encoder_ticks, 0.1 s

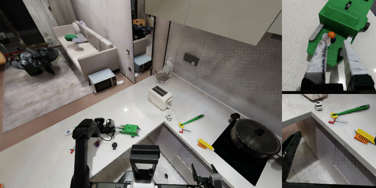R joints 0 1 0 0 1 1, 132 -329 216, 98 2 -18, 2 -100 -1, 101. L joints 2 132 -53 -38 -62 43, 423 198 56, 33 -87 -37, -93 -36 3, 23. Camera -50 2 966, 70 3 -72, 4 -100 0
2050,2056,2050,2051,2059,2054,101,2068,3552,1440,1614,1348,2542,23

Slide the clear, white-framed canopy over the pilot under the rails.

2050,2056,2050,2051,2059,2054,101,2086,3488,1528,1524,1414,2438,24
